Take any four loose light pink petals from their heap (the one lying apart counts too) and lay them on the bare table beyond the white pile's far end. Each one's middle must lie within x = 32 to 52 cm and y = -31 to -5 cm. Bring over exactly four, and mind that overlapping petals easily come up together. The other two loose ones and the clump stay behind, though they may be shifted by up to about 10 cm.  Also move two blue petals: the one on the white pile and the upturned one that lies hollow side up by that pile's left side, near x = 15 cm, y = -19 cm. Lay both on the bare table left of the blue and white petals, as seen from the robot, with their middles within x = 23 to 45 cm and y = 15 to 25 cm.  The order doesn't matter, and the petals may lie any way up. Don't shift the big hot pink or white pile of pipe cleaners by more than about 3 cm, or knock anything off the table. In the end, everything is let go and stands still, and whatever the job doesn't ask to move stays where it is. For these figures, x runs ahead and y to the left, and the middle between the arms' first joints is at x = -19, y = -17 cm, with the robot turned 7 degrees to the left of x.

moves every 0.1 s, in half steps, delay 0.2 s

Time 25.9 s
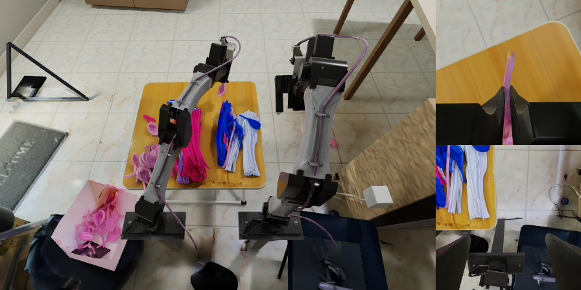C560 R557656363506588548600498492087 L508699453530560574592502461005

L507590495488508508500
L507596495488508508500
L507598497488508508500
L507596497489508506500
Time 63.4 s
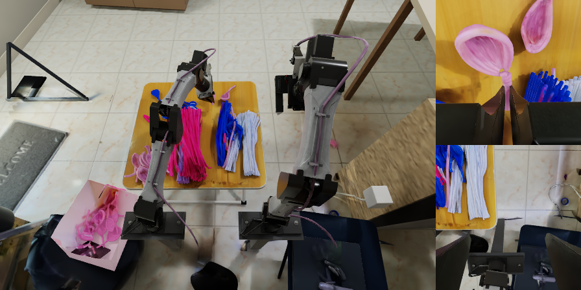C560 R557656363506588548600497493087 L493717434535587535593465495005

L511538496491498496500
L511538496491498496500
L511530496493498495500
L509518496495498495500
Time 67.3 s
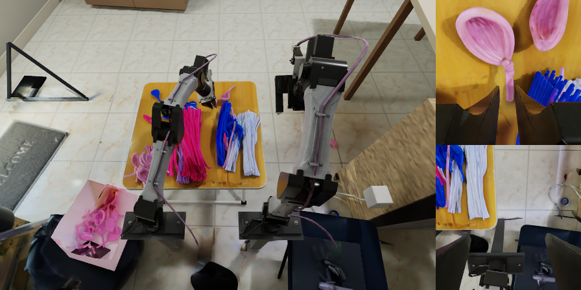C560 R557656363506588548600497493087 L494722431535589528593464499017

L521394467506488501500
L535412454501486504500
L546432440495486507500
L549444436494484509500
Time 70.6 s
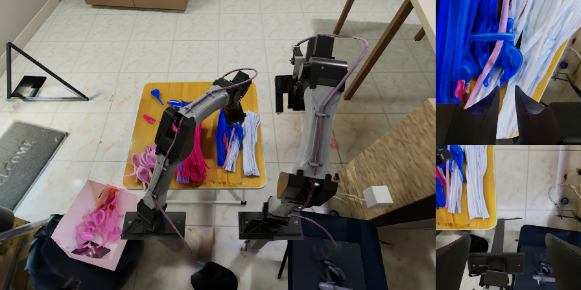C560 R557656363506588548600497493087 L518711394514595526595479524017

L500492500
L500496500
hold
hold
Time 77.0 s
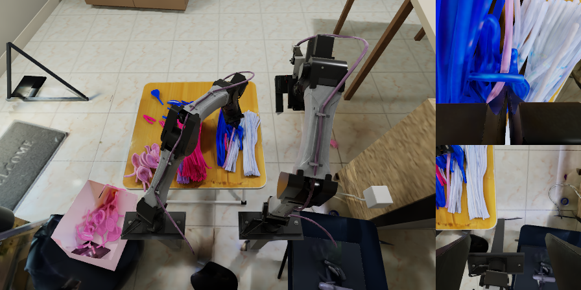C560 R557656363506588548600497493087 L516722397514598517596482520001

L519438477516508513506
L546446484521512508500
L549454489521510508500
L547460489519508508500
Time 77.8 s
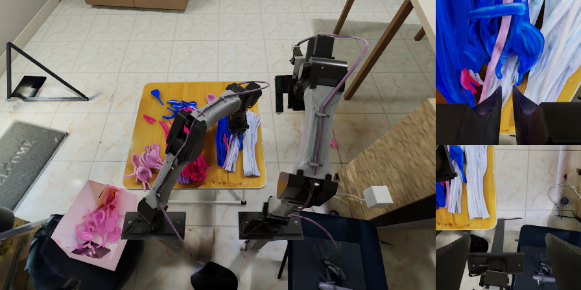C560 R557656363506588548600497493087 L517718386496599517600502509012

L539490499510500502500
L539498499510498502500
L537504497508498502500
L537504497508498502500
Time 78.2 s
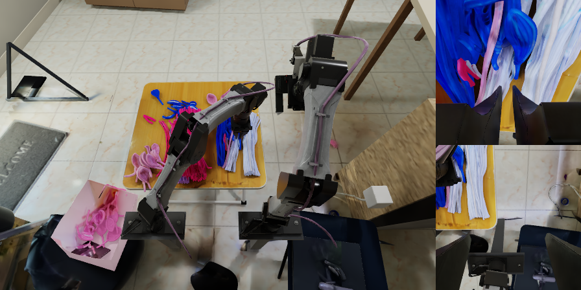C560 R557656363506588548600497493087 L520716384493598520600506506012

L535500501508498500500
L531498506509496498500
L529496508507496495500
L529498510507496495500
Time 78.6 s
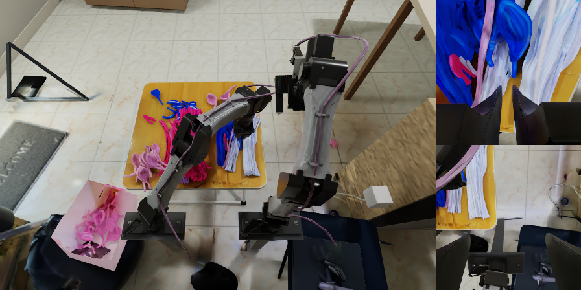C560 R557656363506588548600497493087 L521717382490597520599509505012

L527498507507496495500
L527498507505496495500
L524498505505496495500
L516500503
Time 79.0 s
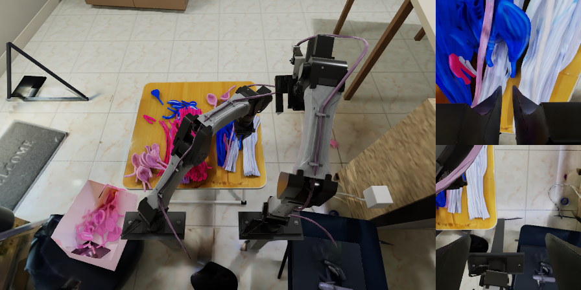C560 R557656363506588548600497493087 L522716383490597521599509506012

L508500502
L506500503
L503500505
hold
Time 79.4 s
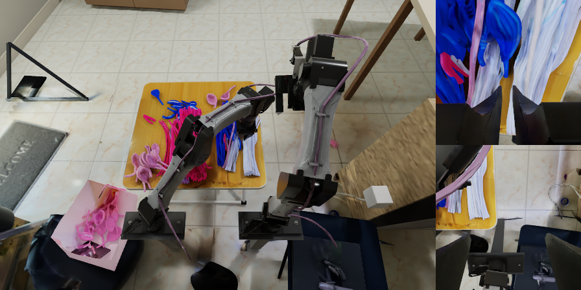C560 R557656363506588548600497493087 L524716382491597522599508507012

hold
hold
hold
L497502518506512503511
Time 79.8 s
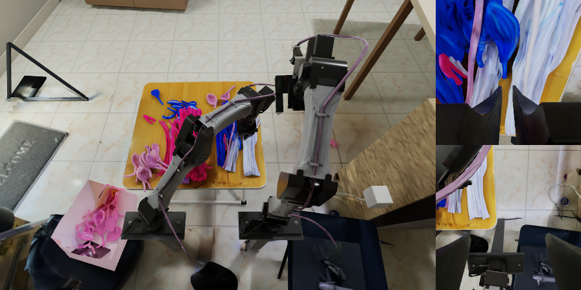C560 R557656363506588548600497493087 L524716383491597523599507508012

L495506534511520506511
L490506531511520508506
L485512526508518510505
L484516521505514507505
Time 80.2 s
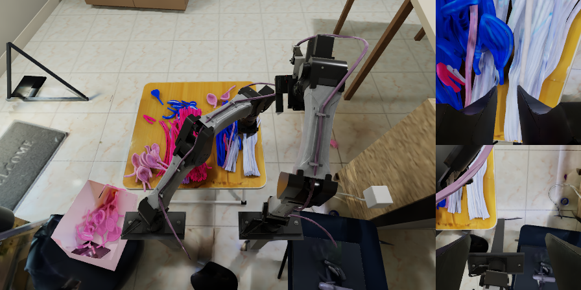C560 R557656363506588548600497493087 L525717386493596527600507504022

L480522517502512509500
L476528510498510510500
L473530505496508511500
L471534502496506511500
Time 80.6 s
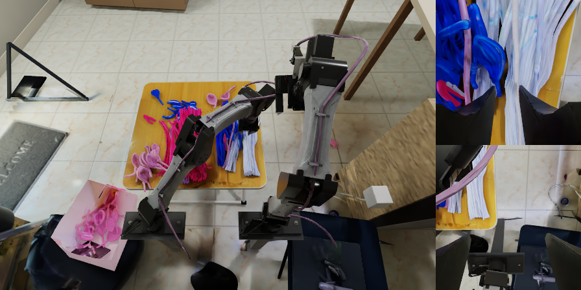C560 R557656363506588548600497493087 L527717390495594534600506497027

L471536502494504511500
L469538502494502511500
L471534502494502509500
L471528501494502509500
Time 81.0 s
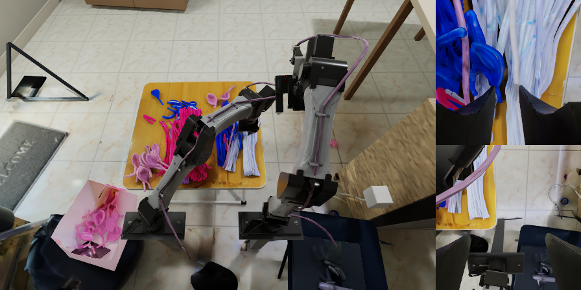C560 R557656363506588548600497493087 L527719390495594534600507495027

L470524498494502509500
L470522498494500509500
L472522497492500509500
L472520497492500509500
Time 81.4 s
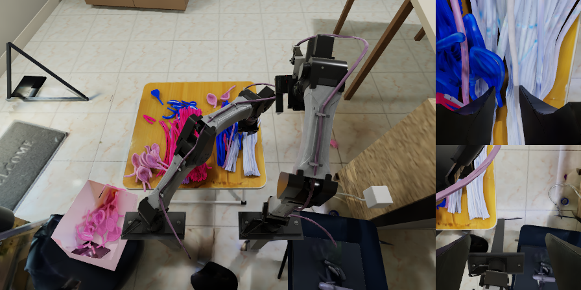C560 R557656363506588548600497493087 L527720391495594535600507495027

L472520497495500507500
L474520497495500507500
L474518497494500509500
L474518497494500509500
L476518497494500509500
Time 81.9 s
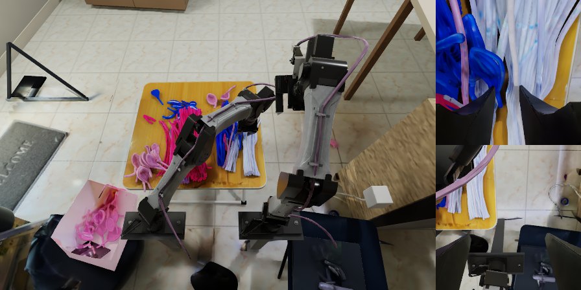C560 R557656363506588548600497493087 L527720391496594534600507495027

L490502500497500504500
L504488501500500500500
L502478500
L502468498499500504500
L504470503500500502500
L505472507502500500500
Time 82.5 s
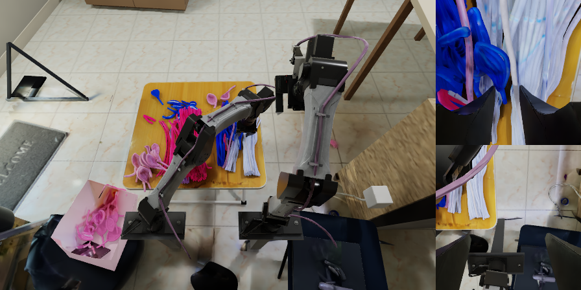C560 R557656363506588548600497493087 L525720390492595531599510494027

L507476507
L507480507505500495500
L505484505505500495500
L500488500505500495500
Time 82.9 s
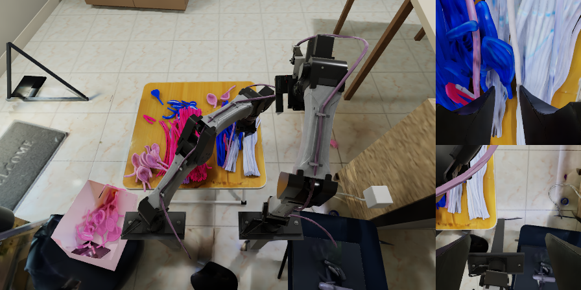C560 R557656363506588548600497493087 L524719389489595529599513494027

L499486496
L499482496
L499482496
L499480496
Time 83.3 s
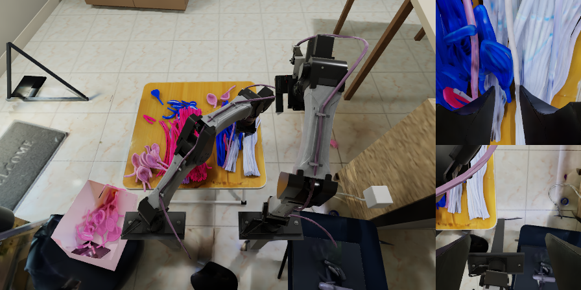C560 R557656363506588548600497493087 L524720390491595531599512494027

L499480496
L499480496
L499480496
L500482498
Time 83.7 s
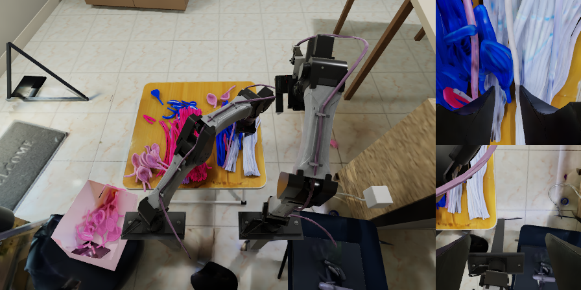C560 R557656363506588548600497493087 L524720389491595531599512494027

L502482500
L504484501
L504484501
L504486501
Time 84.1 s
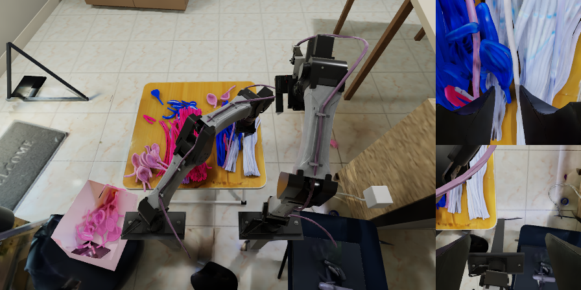C560 R557656363506588548600497493087 L523720389490595531599512494027

L504490503
L504494503
L504496501
L504498501
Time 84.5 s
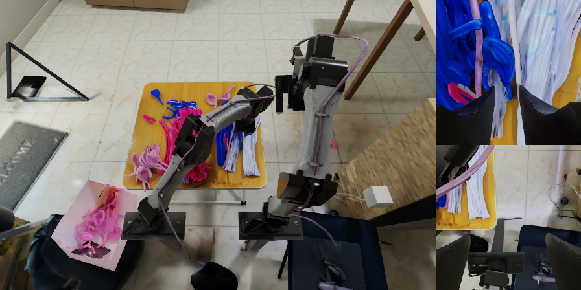C560 R557656363506588548600497493087 L523718389491595531599512494027

L504498501
L504498503
L504498501
L504498503
L504498501
L504498501
L504498503
L504498503
L504498501
L504498501
L499498494500500498495
L494500489500500498495
L491500486500500500494
L489508486498500502494
L492518488497500504494
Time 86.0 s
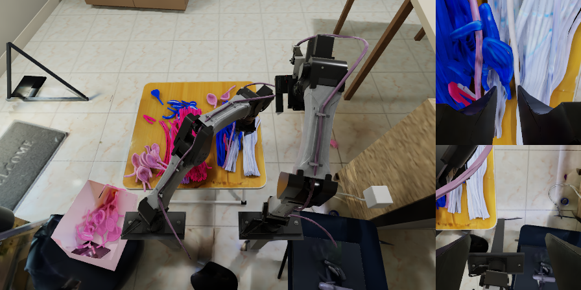C560 R557656363506588548600497493087 L523716389493594533599510495022

L492526490495500505495
L492530490495498505500
L491534492495500505500
L491540492495500505500
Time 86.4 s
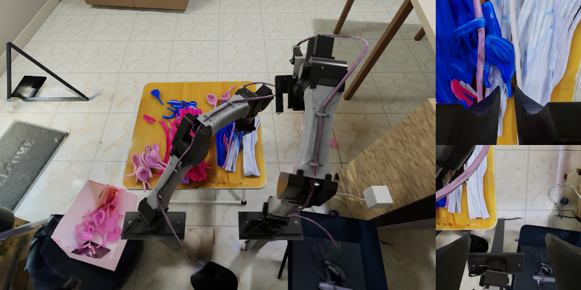C560 R557656363506588548600497493087 L523716389493594533599509495014

L490538490495500505500
L488534488495500507500
L488528488495500507500
L490526490495500505500
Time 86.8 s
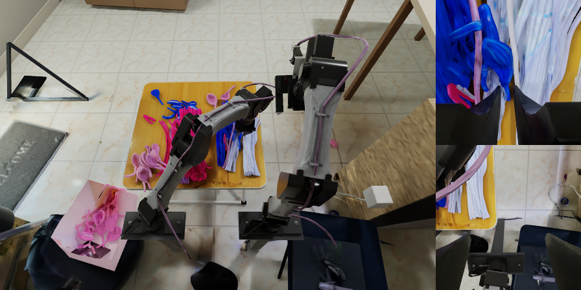C560 R557656363506588548600497493087 L523718389494594534599509495014

L490526490495500505500
L490524490495500505500
L491518492495500505500
L495512495
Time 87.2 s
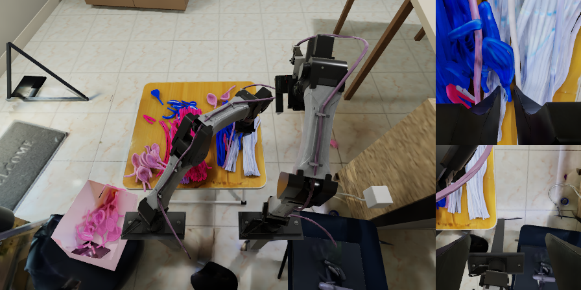C560 R557656363506588548600497493087 L523720388493594533599510495014

L496512497
L496512497
L496512497
L496510497
L496510497
L498510498
L498510498
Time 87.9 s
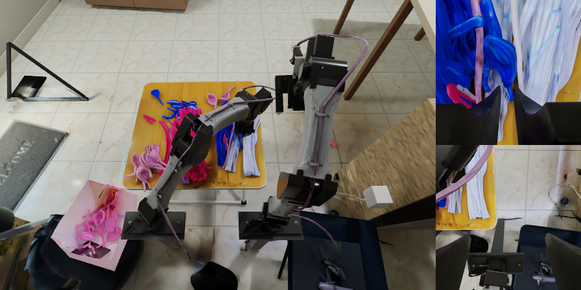C560 R557656363506588548600497493087 L522720388492594532599510495014

L498510498
L498510498
L498508498
L500504500
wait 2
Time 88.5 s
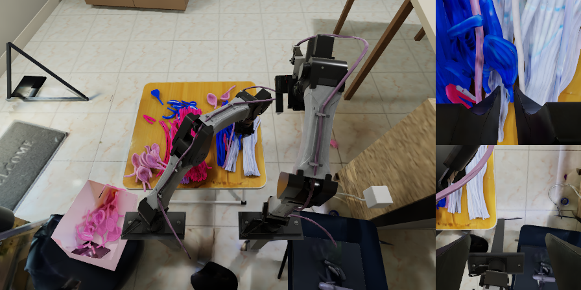C560 R557656363506588548600497493087 L522721388491594532599511495014

hold
L502496500
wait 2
L502496502502500498507
L504496503502500498507
L503494505500498498513
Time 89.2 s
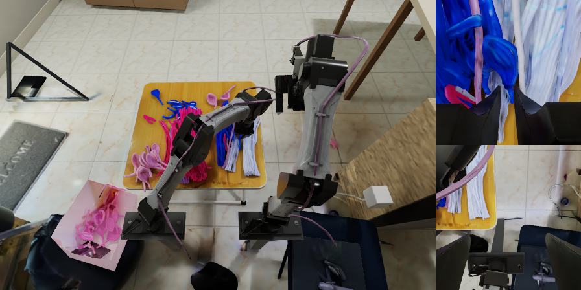C560 R557656363506588548600497493087 L522721388491595531599511494017

L503492505500500498509
L505492507502500498512
L510490510502500498507
L508490510
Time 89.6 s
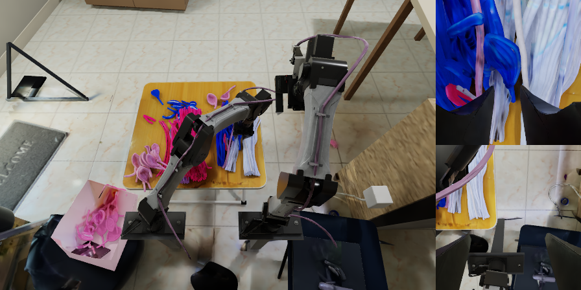C560 R557656363506588548600497493087 L522721387490595531599512494032

L510490512
L508494514503500496495
L507498516503500496495
L509502516503500496494
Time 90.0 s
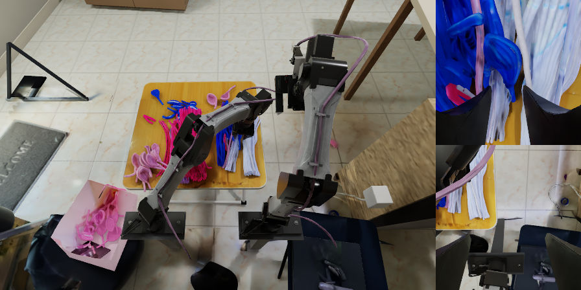C560 R557656363506588548600497493087 L522721388490595530599512494035

L511504518505500497495
L510500520505500495500
L508498520505500495500
L507494518505500495500
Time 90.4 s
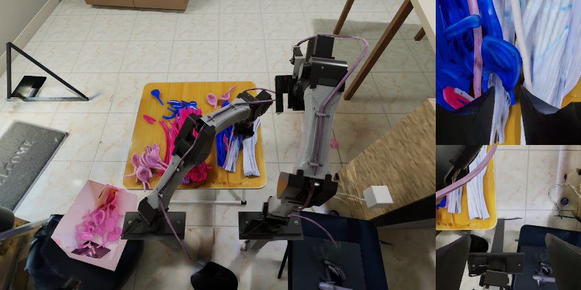C560 R557656363506588548600497493087 L522723388489595530599513494028

L505494517
L505494515
L503494515
L503494515
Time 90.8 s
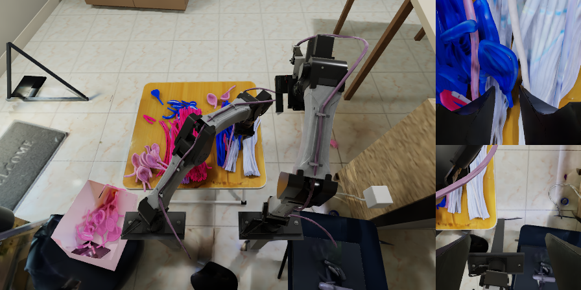C560 R557656363506588548600497493087 L522723388490595531599512494027

L503494515
L504494513
L504494509
L505496505
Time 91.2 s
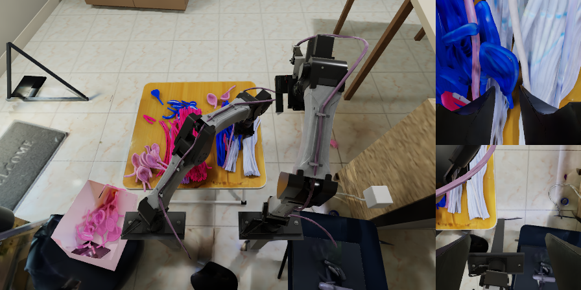C560 R557656363506588548600497493087 L522723389491595531599512494027

hold
hold
hold
hold
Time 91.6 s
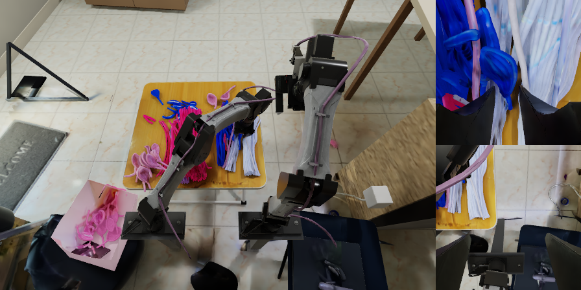C560 R557656363506588548600497493087 L523723390491594532599511495027

L500502500
L500502502
L498502502500500500495
L498502502500500500495
L498502500498500502495
L496502499498500502495
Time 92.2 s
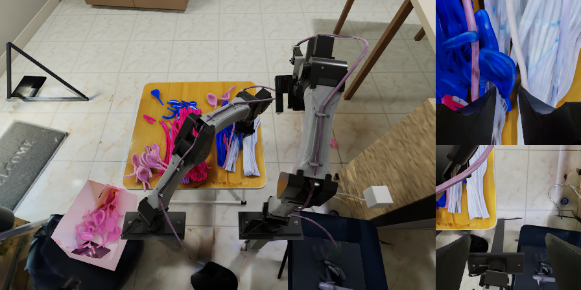C560 R557656363506588548600497493087 L523723390492594532599510494024

L496502499498500502495
L496502497498500500495
L498502498500500500495
L499502496500500500495
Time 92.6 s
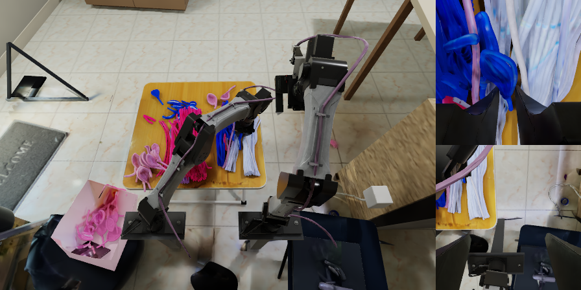C560 R557656363506588548600497493087 L523723391492594532599511494018

L499502496500500500495
L503494493498500500509
L508486489
L512468488
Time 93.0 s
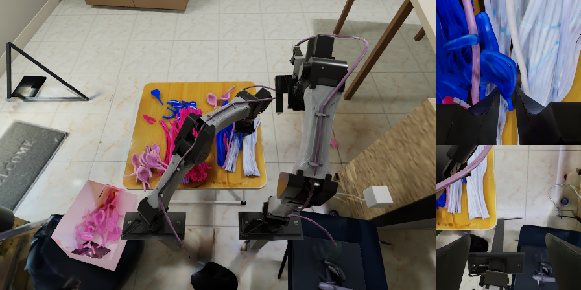C560 R557656363506588548600497493087 L523723391492594532599511494017

L519454487
L520438492
L521430488
L525424487507498495500
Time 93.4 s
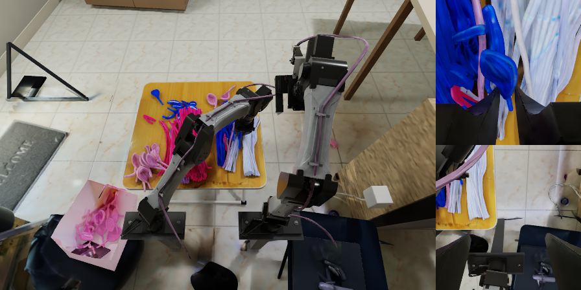C560 R557656363506588548600497493087 L522717390490595530599512494017

L527426487507498493500
L522452490507498495500
L517480495505498497500
L511498494
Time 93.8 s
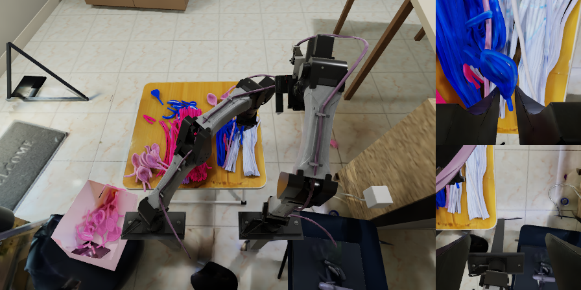C560 R557656363506588548600497493087 L524704388493594532599510494017

L509500494
L509498494
L509496494
L509494496
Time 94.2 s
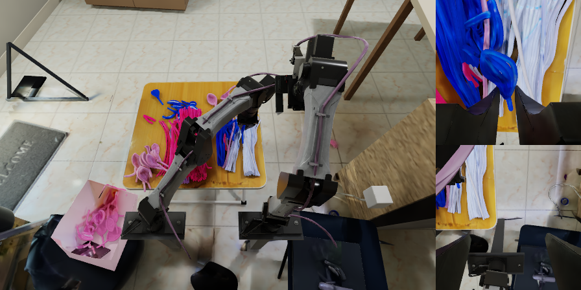C560 R557656363506588548600497493087 L524705388492594532599510494017

L505494497
hold
hold
hold
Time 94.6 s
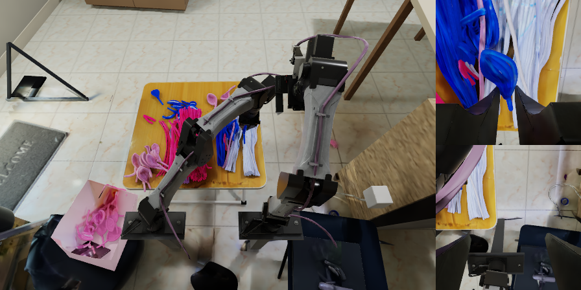C560 R557656363506588548600497493087 L526704387493594533599509495017

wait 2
L480484508500496498500
L462466517501490494500
L442450523502486492500
L426434533502482488500
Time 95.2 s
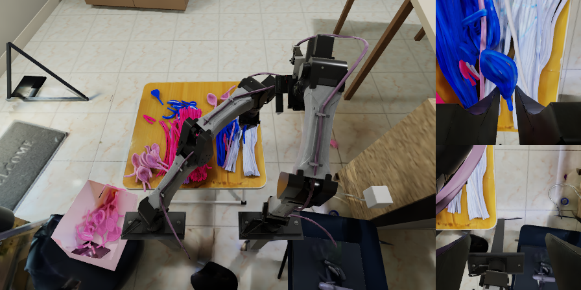C560 R557656363506588548600497493087 L525704388492594533599510495017

L420422535503482484500
L421424531503482484500
L421438527501484486500
L422452525501486486500
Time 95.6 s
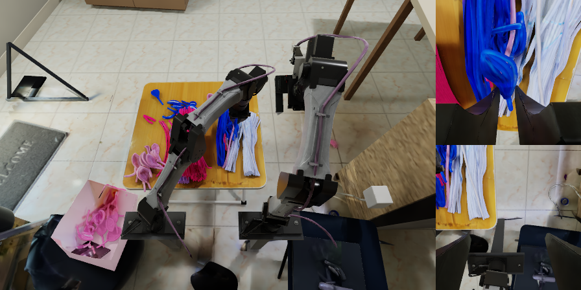C560 R557656363506588548600497493087 L515699393491594533600507505017

L418462525498488487500
L417464527501488486500
L417466527501490486500
L418470525501490486500
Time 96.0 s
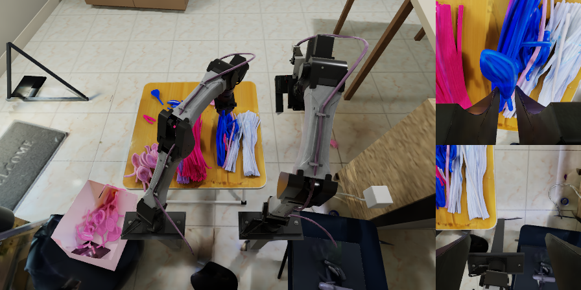C560 R557656363506588548600497493087 L502694399492594532599503516017

L420474525501492486500
L420476523501492486500
L420476523503492486500
L422474524503492486500
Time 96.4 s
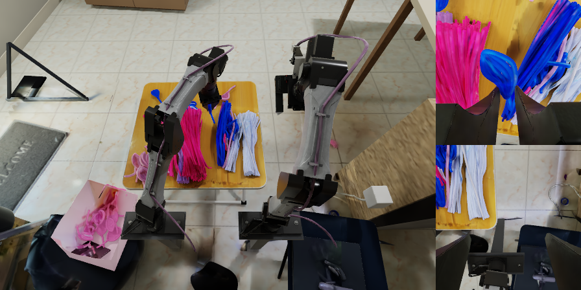C560 R557656363506588548600497493087 L486693406494595531596498527017

L422474524502492488500
L422474525503492486500
L423474528505494487500
L422474532505494487500
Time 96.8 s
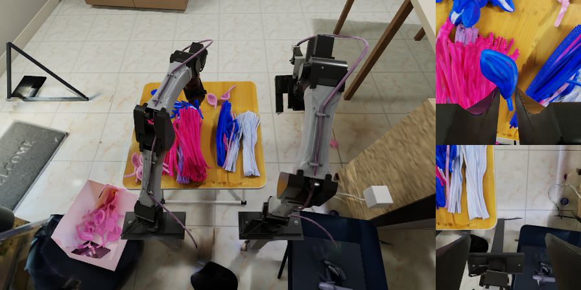C560 R557656363506588548600497493087 L473694411494595530593494536017

L426472534507494487500
L427476539507492487500
L426494534500492488500
L426506534498492487500
